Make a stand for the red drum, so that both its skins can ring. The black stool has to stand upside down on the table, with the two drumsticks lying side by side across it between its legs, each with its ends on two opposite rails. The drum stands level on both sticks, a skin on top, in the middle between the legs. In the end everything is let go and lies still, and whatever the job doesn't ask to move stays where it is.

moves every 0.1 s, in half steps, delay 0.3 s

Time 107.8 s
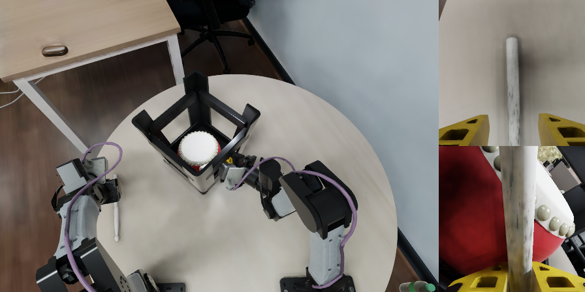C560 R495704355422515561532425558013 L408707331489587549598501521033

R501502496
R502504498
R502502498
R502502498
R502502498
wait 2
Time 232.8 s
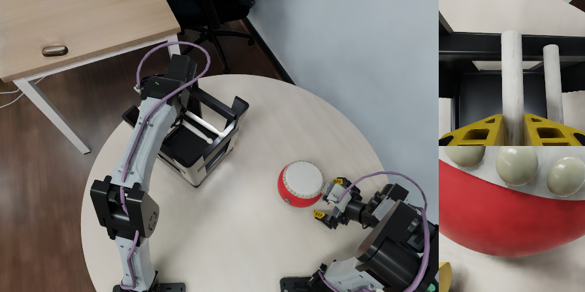C560 R574718327448564556554474580093 L458669374472585545562480576013

L500510498
L498520498
L497530496
L498530498
L498516500506500499490
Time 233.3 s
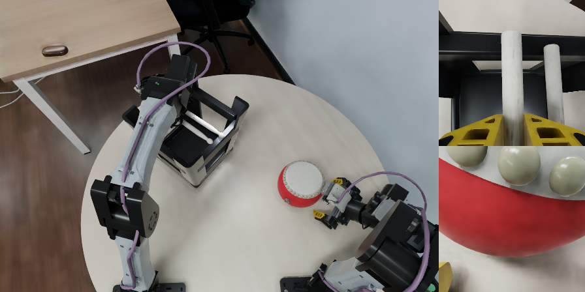C560 R574719327447564556554474580093 L458670374472585545562480576013

L499504504510500498490
L500504500505500497504
L502506498
L501506496502502498490
L501506496
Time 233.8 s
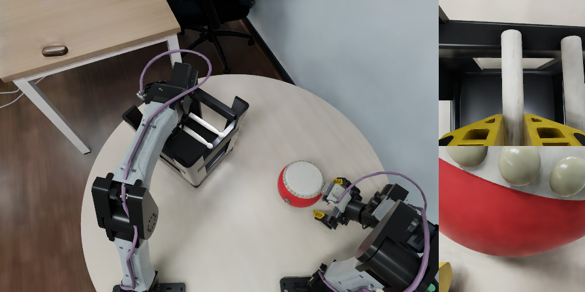C560 R574718327447564556554474580093 L457676374471585544562481576013

L501506496
L501506496
L501506496
L501506496
L501506496
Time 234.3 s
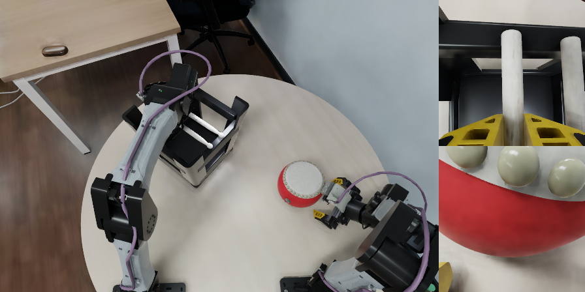C560 R574718327448564556554474580093 L457676374472585545562480576013

L501506496
L501506496
L501506496
L501506496
L501506496
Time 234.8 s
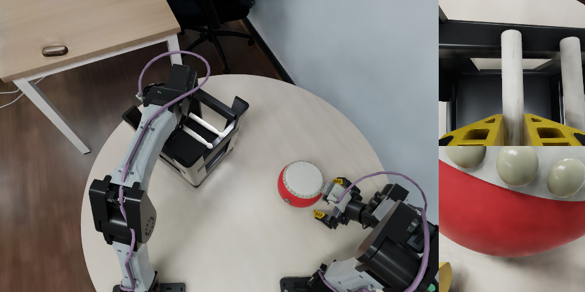C560 R574718327448564556554473580093 L457676374473584546562478576013

L502506498
L501506496498500500517
L501506496498500500517
L502504498498500500514
L503488505
L504484509
L502484510
L504464507506502499500
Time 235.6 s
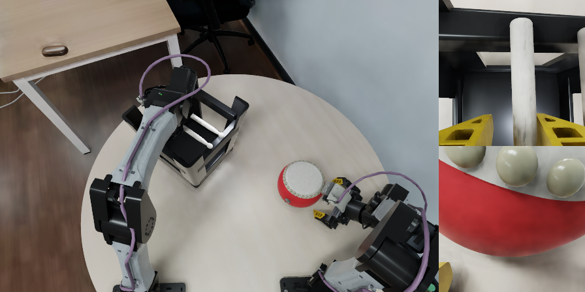C560 R574718327448564556554473580093 L457679373472586543562482577028

L502446502504504501500
L515434493503514504505
L525442481500524508505
L546458466495540515511
L567460456496554519509
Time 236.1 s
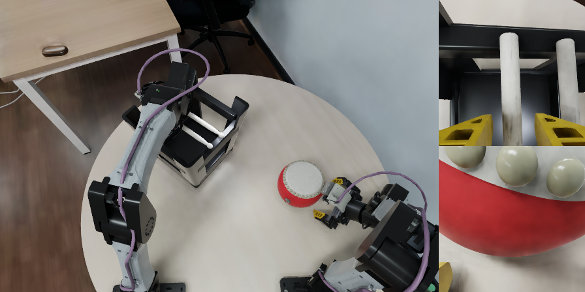C560 R574718327448564556554473580093 L457672374473584547562478575029

L579450449502564520514
L580448443506570519510
L579454447508574521514
L583462455510576520510
L588472460513576522515
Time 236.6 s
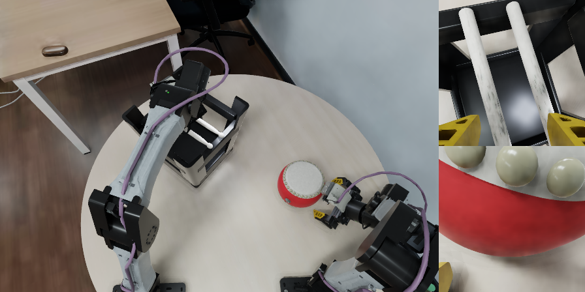C560 R574718327448564556554473580093 L469665368480583551583487555048

L590476461513576522510
L592480463514576520514
L593482465516576519510
L591488465518578519515
L593494465520578516510
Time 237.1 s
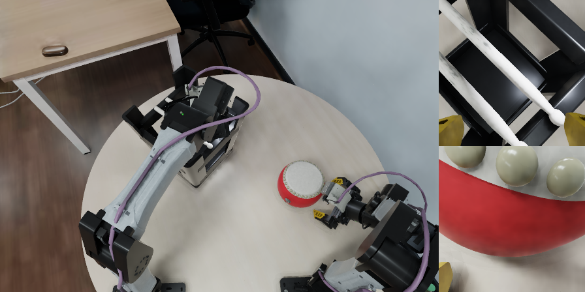C560 R574718327448564556554473580093 L486662358495581558600499510071

L591504465519578514512
L591510465519578512507
L587524464520580510500
L584534462520580508500
L578548462520582506500
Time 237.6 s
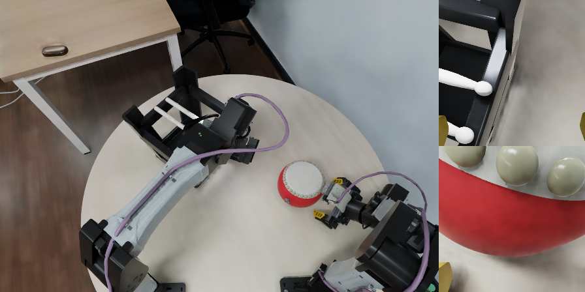C560 R574718327448564556554473580093 L503666349513580559592513462092

L578554464521582502500
L578566470520584496500
L580572473521584492500
L585578487521584483500
L591590496518584480500
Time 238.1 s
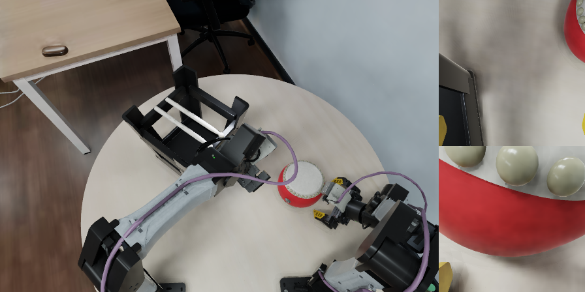C560 R574718327448564556554473580093 L515682340531582548561522424094

L589594506516578476500
L584586511515572472500
L573562520516562466500
L568548523515554464500
L557534519511546465500
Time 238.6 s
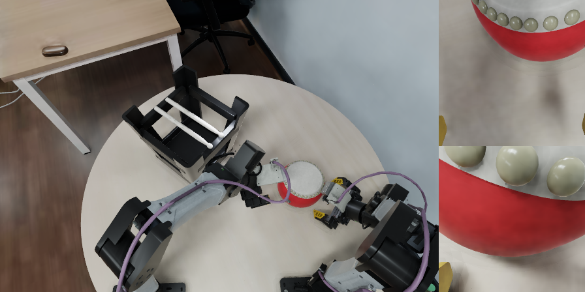C560 R574718327448564556554473580093 L528704336553580529519522404094

L551526518510540467500
L544504518510532469500
L539490519511526473500
L529480512510518478500
L522478510509512482500
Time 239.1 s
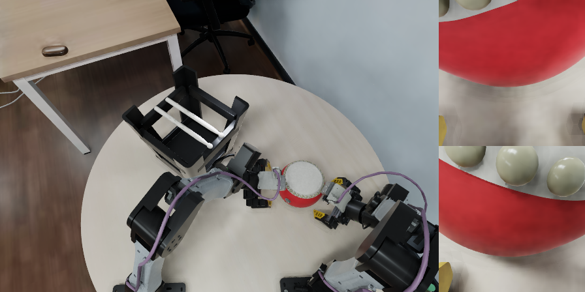C560 R574718327448564556554473580093 L536720338568572513496521402094

L516482507505508487500
L511486506504506489500
L509488506504504489500
L509488506502504489500
L507490507502504491500
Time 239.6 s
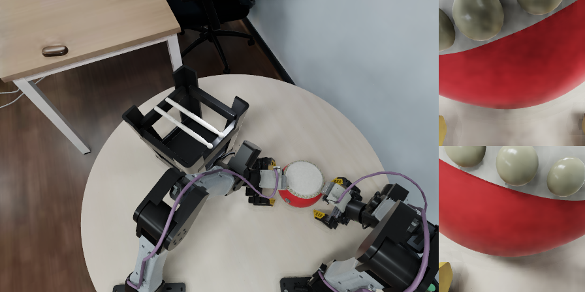C560 R574718327448564556554473580093 L539719339573567510490525404094

L503496504
L502496502
hold
hold
hold
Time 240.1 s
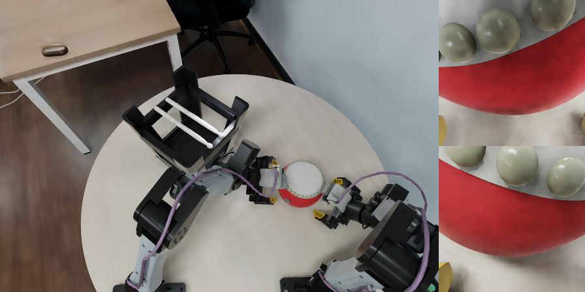C560 R574718327448564556554473580093 L540718340576564509490526404094

hold
R493504504 L506504501
R485508507 L512508500500496502500
R478510511 L518510498
R478508513 L522512496
R480504514 L525510493
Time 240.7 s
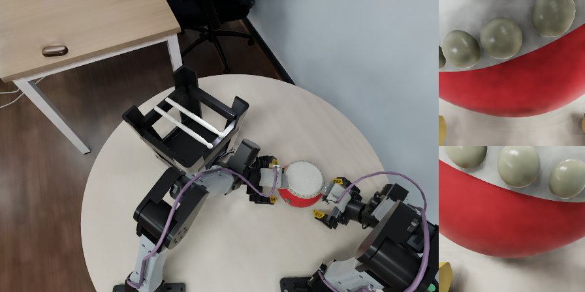C560 R574719327448564556553473580093 L540718340577563509489527404094

R483500516 L529506492
R487496515502506502500 L527500490498496500500
R486494511501504504500 L523498491498498498500
R487492507501502506500 L518496490
R487490505502498508500 L520492488
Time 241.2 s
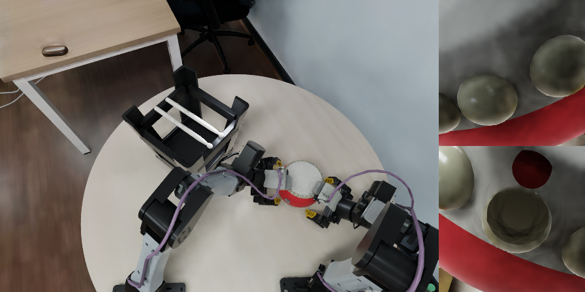C560 R568720328447565555552474581093 L544719340577563509489527404094

R488490502504498507500 L520492486
R488490502504498507500 L520492488
R488490502504498507500 L520492488
R488490502504496507500 L520492488
R488490502503496505500 L520492488
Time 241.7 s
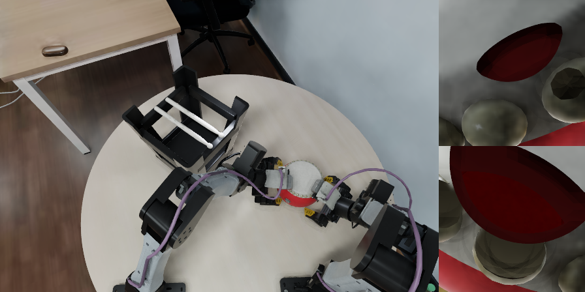C560 R568720329448565556554474580094 L544719340577563509490526404094

R488490502503496505500 L520492488
R489490504503496505500 L518492488
R488490502503496505500 L516492489
R488490502503496505500 L516492489501504496500
R488492500503496505500 L514492489501506496500
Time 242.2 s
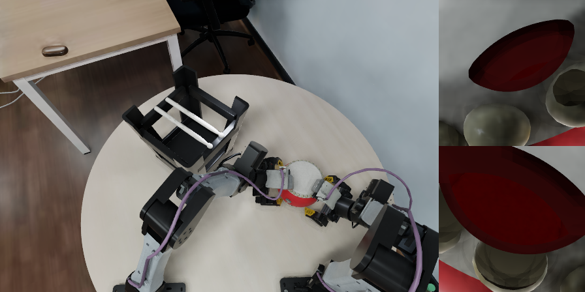C560 R568720329449565556555474580094 L545719339576564510491526404094

R488492500503496505500 L514492489501506496500
R488492500503496505500 L514492489501506496500
R488492500503496505500 L512492489501506496500
R488494500503496505500 L513492491501506496500
R488494500503496505500 L513492491501506496500
R488494500503496505500 L513492491501506496500
R488494500503496505500 L512492489501506496500
R488494500503496505500 L512492489501506496500
R488494500503496505500 L512492489501506496500
R488494500503496505500 L513492491501506496500
R490476500501496506500 L514472487502506498500
R492458500 L515452485502506498500
R490438500 L512432487502506498500
R492432500 L509412486503506495500
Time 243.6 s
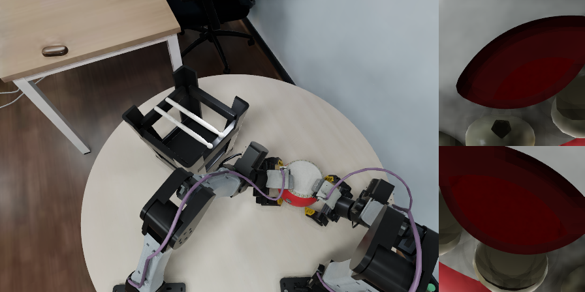C560 R568719329449565556555474580094 L545719339576564510492525404094

R493422506503496504500 L507388486505508493500
R489416506501496504500 L503382485505506493500
R484410509501494504500 L497376486505504493500
R477406509501492504500 L491374486503504493500
R471402510499492506500 L485372485501502494500
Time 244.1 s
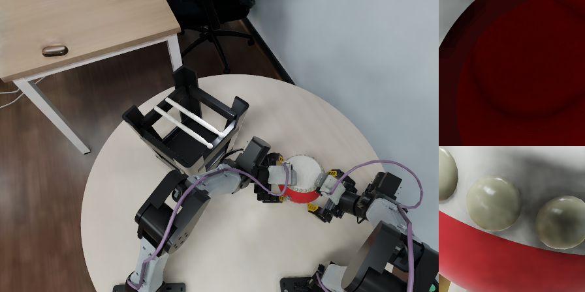C560 R568708329448565556553473580094 L545712340574566512494524403094

R467400511497490507500 L480370484501502494500
R459400510497490507500 L474372483500502492500
R455400509497490507500 L468372482500502492500
R450400506497490505500 L464376483500502492500
R448400506497490505500 L461376481500502492500
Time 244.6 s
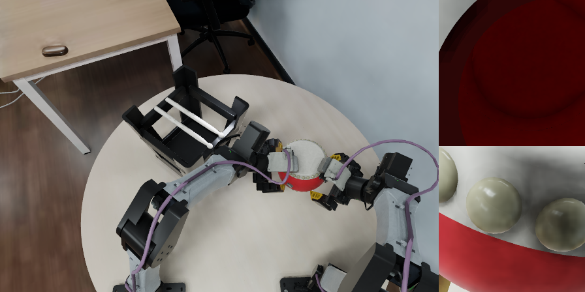C560 R565690333446564554549472583094 L541693342573566517499525403094

R442404508496490503500 L456380482502502491500
R438406508496490503500 L451384481502502491500
R435410509497490505500 L448388484502502491500
R433412510497490505500 L448392484502502491500
R429418514497490505500 L444398487502502491500
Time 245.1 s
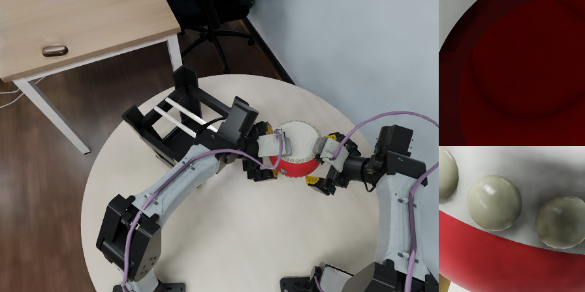C560 R556670336442564550543472586094 L532674344571566522506525403094

R426422515497488505500 L440404488502500491500
R422424518497488505500 L437408490502500491500
R418426519499488504500 L435408493504500491500
R415430523499488504500 L432414497506500491500
R413434526501488504500 L431418500506500491500
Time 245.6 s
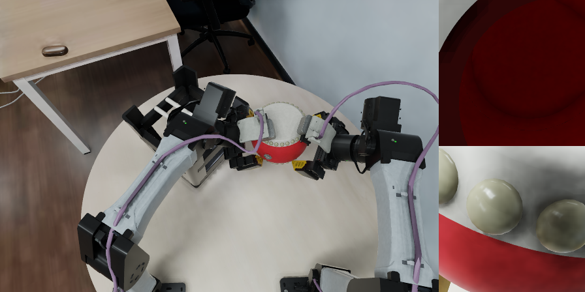C560 R543654339438565545536473589094 L518658345569567526513524404094

R408442531501486504500 L427428505506500491500
R407448535501486504500 L427434511508500490500
R406462541500488502500 L426448519508502490500
R406474550500490502500 L428460527506502489500
R407488556502492500500 L431476534506504489500
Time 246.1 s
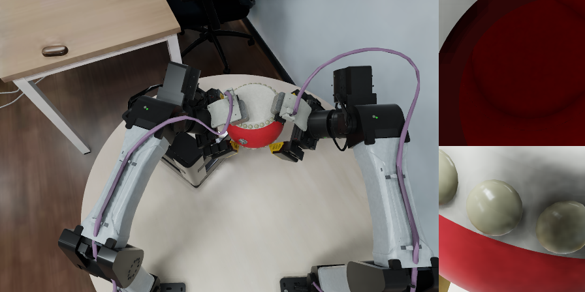C560 R526641344434565538528474592094 L501645347566568532522524405094

R408496561502494500500 L433484540506504489500
R409502563504494501500 L432492545508506488500
R407506566506494501500 L432494547510506488500
R407510566508496500500 L434500548510506488500
R406514568509496502500 L432502548512506487500
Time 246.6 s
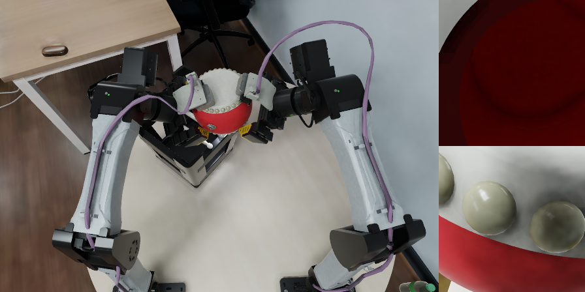C560 R509638352431565531521476595094 L483641354563569537529523407094

R411516565509496502500 L438506545512506489500
R414518560511496502500 L443508542512506489500
R427524552511498502500 L456512533510506488500
R437528543511500502500 L466516525510508488500
R450530537511500504500 L479520519510508488500
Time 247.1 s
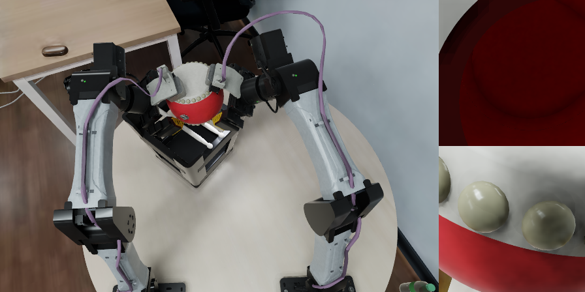C560 R493643363430566527516478596094 L467646364562569539532524408094

R458536533513500503500 L487526515509508486500
R466542531513500503500 L496532511507506486500
R473528526515502503500 L504522509511506485500
R478500523520502506500 L509500506516506487500
R479480519524502507500 L509480504520506488500
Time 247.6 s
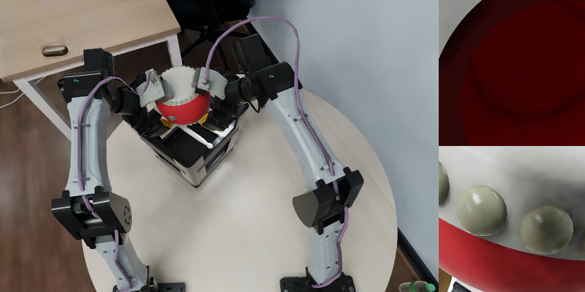C560 R485652367430567524514481597094 L459655367561570538532522408095

R481464516524500509500 L511462502522506487500
R482456514524500507500 L510454498520506488500
R482456512522500508500 L511452496518506486500
R482460512522500506500 L511454494518506486500
R482460512520500506500 L511454494518506486500
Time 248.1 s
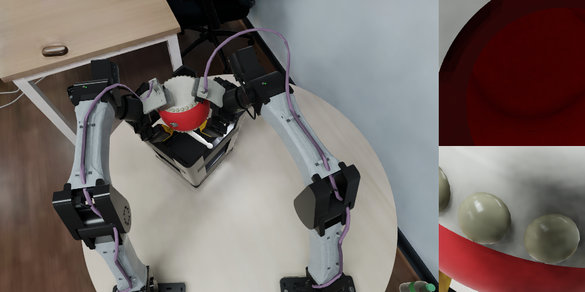C560 R485660368431568523515482597094 L458664369561570536531520407095

R482462512520500506500 L511454494516506487500
R484464509518500507500 L513456491514506487500
R486472511515500505500 L514466491509506486500
R490484510511500504500 L517476492506506489500
R492498510 L519488492502506489500
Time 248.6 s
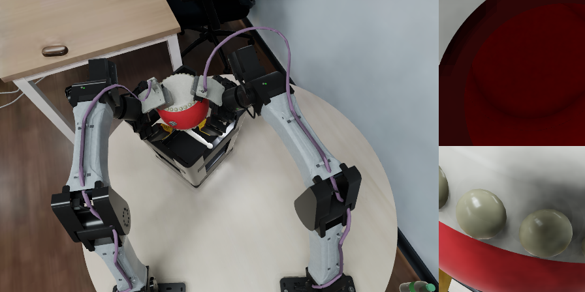C560 R484658369430567526515479597094 L458661369561569539532524408095

R493506507 L518498490498506490500
R493508506 L518500488496506493500
R493508506 L518498488494506493500
R493506506 L516498487495506495500
R493506504 L516498487495506495500
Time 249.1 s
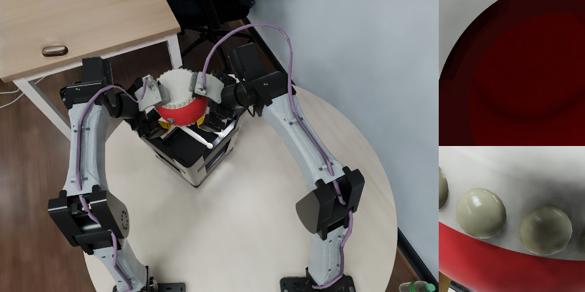C560 R483654369429564530516474595094 L458658370563564543532528410095

R493506504 L516498487495506495500
R493506504 L516498487495506495500
R493508504 L516498487495506495500
R493506504 L516498487495506495500
R493506504 L516498487495504495500
R493518504 L518504486495504495500
R495528505 L518508486495504495500
R495538505 L518512486495506495500
R495538505 L518512488495506495500
R495536505 L518512490497504496500
R496532503 L518512490
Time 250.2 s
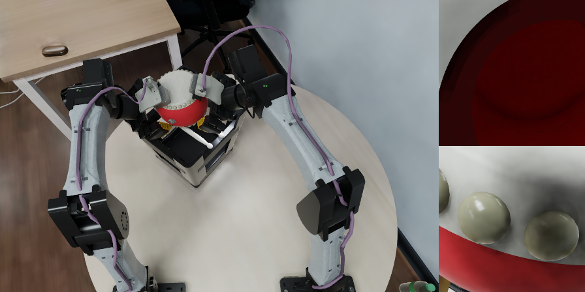C560 R483656369429564530516474595094 L458659370564564542532527409095

R496530503 L518512490
R496526503 L517508492
R496520503 L517504492502506498500
R496516503 L517502492502506498500
R496510503 L517498492
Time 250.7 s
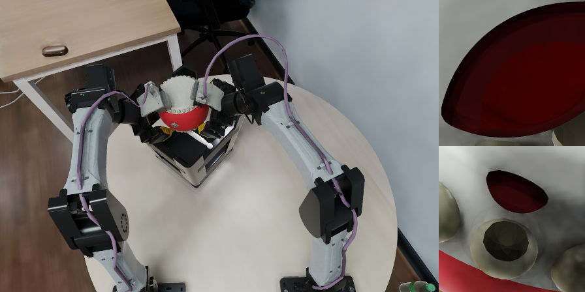C560 R483663369430565530517474595094 L458663369564565541532526409095

R496508501 L519496492
R496504501 L519494492499504496500
R496506501 L519496492499504496500
R496506499 L519496492497506496500
R496506499 L519496492497506496500
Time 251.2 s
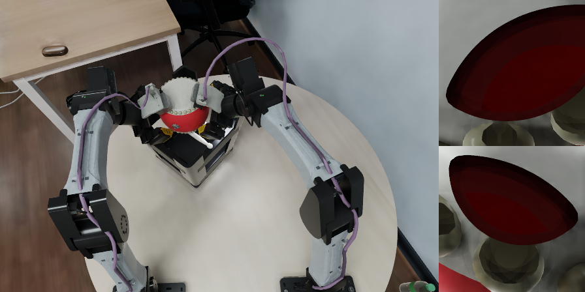C560 R483664370430564530517474595094 L458664369564564542532527409095

R496506499 L519498492497506496500
R496504501 L519498492497504496500
R496504499 L519496492497506496500
R496504499 L519498492497506496500
R496504499 L519498492497506496500
R496504499 L519498492497506496500
R496504501 L519496492497506496500
R496512499 L519504492497504496500
R496518501 L519512492497504496500
R496522499 L519518492497506496500
R496522499 L519520492497506496500
R496516501 L517514492497506496500
R496510501 L517510492
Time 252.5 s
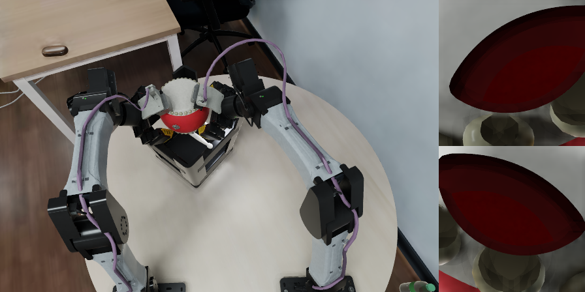C560 R483666370430565530517474595094 L458666369564564542532527409095

R498506500 L513506493498504498500
R500504500 L511506494
R502504500 L505504495498502498500
R504502499500498500500 L501504496
R506500499 L497502496498500500500
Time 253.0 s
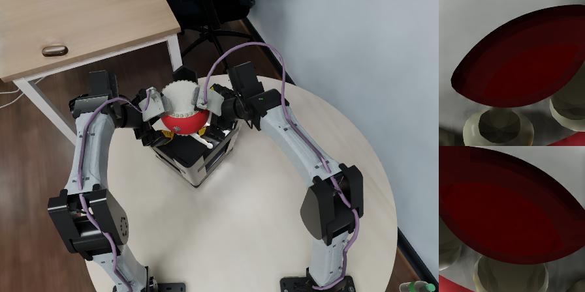C560 R483668370430564530517473595094 L458667369564564542532527409095

R510500498 L493502495
R510498498 L491502496
R510498498 L491502496498500502500
R510500498 L489502498
R510500498 L489504498
R510500500 L491504498
R510500500 L491504498
R510500498 L491504498
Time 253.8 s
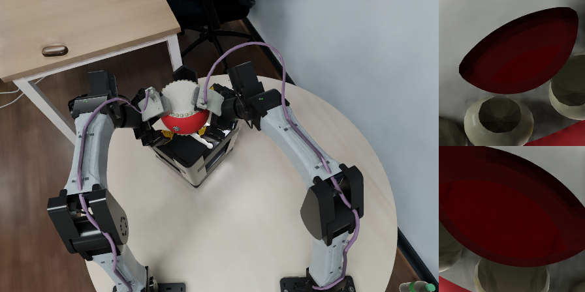C560 R483667370430564531517473595094 L458667369565563542532528409095

R510500498 L491504498
R510500500 L491504498
R508500500 L492504500
R509502502 L492506500
R507504505 L492508502
R507506505 L492510502
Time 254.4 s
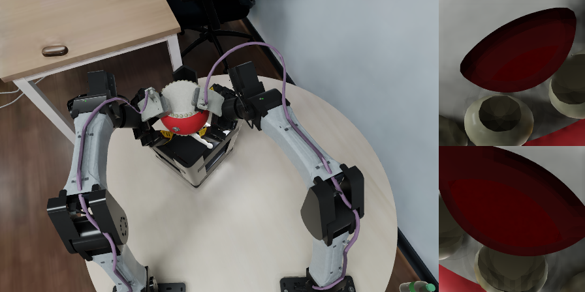C560 R483667369429564529515473595094 L458666369565563542531528409095

R507506505 L492508502
R507504505 L492508502
R507504505 L493508504
R506504507 L493508504
R505504505 L493508504
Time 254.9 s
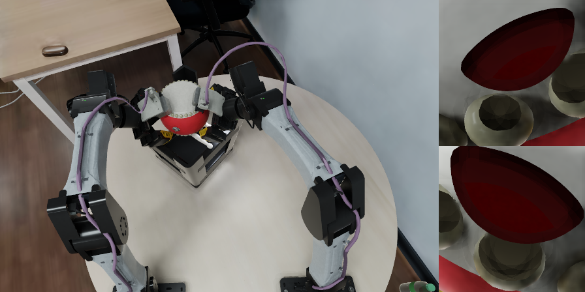C560 R483667369428564528514474595094 L458666368565563542531528409095

R509502504 L490506502
R511502504 L490506502
R511500504 L490506500
R513496503 L490504500
R513496503 L489504498
R513496505 L489506498
R511496506 L489508498
